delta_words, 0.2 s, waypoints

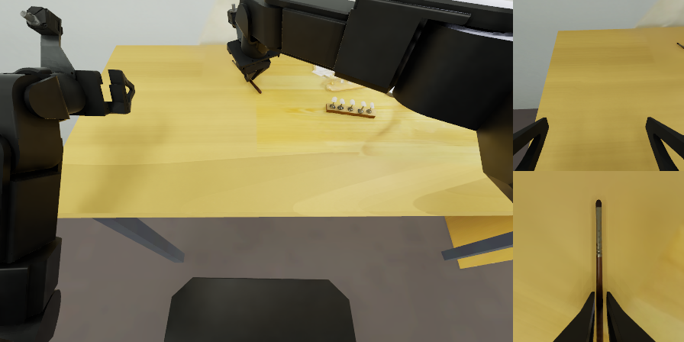R -13 372 495, -14 96 24, 87 0 50, 11. L -281 290 346, 1 58 82, 100 0 -2, 99. Base. Camera 386, 1 86 51, 100 -1 0

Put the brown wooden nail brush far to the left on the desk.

R right 1 away 1 tipaway 0 open 15 L left 1 away 1 tipaway 0 B500500499
